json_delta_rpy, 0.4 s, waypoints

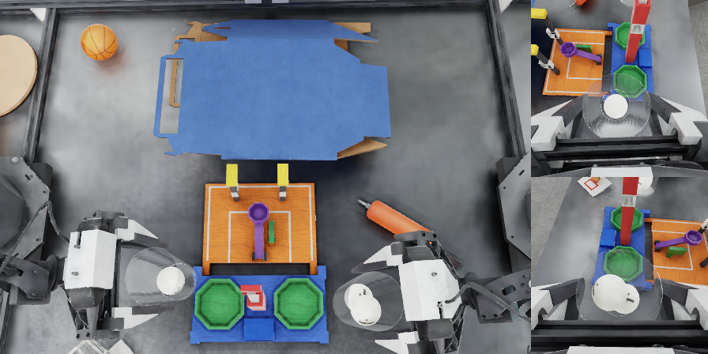R -140 -121 133, -5 73 -68, 100 8 2, 73. L -108 143 136, 4 -73 -68, -100 -6 1, 72. Camera -173 -7 781, 30 2 -95, 0 -100 -2

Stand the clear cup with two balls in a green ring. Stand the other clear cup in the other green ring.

{"right": {"position": {"x": 3.2, "y": 58.1, "z": 4.3}, "rotation": {"roll": 5.4, "pitch": 0.5, "yaw": -3.1}, "grip": 0.88}, "left": {"position": {"x": -27.8, "y": -43.8, "z": 5.0}, "rotation": {"roll": -5.6, "pitch": -0.2, "yaw": -2.6}, "grip": 0.85}}
